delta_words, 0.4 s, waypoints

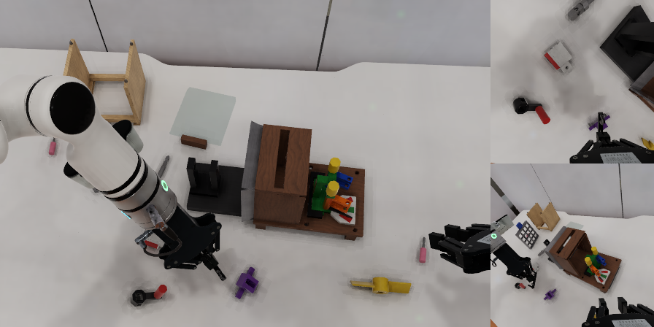R 235 576 199, -50 74 45, 84 29 46, 22. L -49 696 207, 41 89 -20, 79 -23 57, 2. Camera 776, 0 89 46, 100 0 0

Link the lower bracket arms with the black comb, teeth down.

R left 34 up 24 near 27 tipnear 4 cw 7 tipleft 23 open 1 L right 27 up 63 near 5 tipaway 6 cw 10 tipright 22 close 2
